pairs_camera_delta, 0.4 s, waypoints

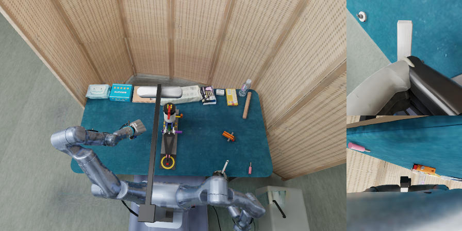R 315 359 1215, 59 -52 62, -81 -38 45, 11, tips -8 105 111, -23 113 142, -29 85 92, -45 83 82, -60 78 70. L -236 130 1170, -31 63 71, 65 -40 65, 18, tips -3 95 111, 16 111 141, 19 65 66, 34 65 59, 50 71 53. Camera 1322, 0 -46 -89

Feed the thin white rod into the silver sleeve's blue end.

R: position x=-4 y=-6 z=-11 rotation rx=+4.1 ry=+3.4 rz=-6.6 grip=-11 thumb thumb_x=+0 thumb_y=+0 thumb_z=+0 little little_x=+0 little_y=+0 little_z=+0 | L: position x=+30 y=-9 z=-40 rotation rx=-0.2 ry=-0.1 rz=+0.3 grip=-18 thumb thumb_x=+0 thumb_y=+0 thumb_z=+0 index index_x=+0 index_y=+0 index_z=+0 middle middle_x=+0 middle_y=+0 middle_z=+0 little little_x=+0 little_y=+0 little_z=+0
